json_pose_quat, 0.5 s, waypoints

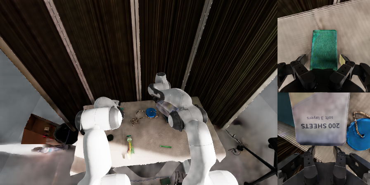R 751 -116 64, -3 0 -100, -64 77 2, 46. L 635 276 17, 37 -8 -93, -21 -98 0, 85. Camera -104 66 1131, 67 0 -74, -2 -100 -2
{"right": {"position": [0.751, -0.116, 0.064], "rotation": [0.016, 0.339, -0.941, -0.005], "gripper": 0.046}, "left": {"position": [0.635, 0.276, 0.017], "rotation": [0.019, 0.976, -0.106, 0.190], "gripper": 0.085}}

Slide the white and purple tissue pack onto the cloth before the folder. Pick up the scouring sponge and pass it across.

{"right": {"position": [0.762, -0.114, 0.045], "rotation": [-0.002, 0.340, -0.940, -0.003]}, "left": {"position": [0.636, 0.276, 0.016], "rotation": [0.019, 0.976, -0.107, 0.190]}}
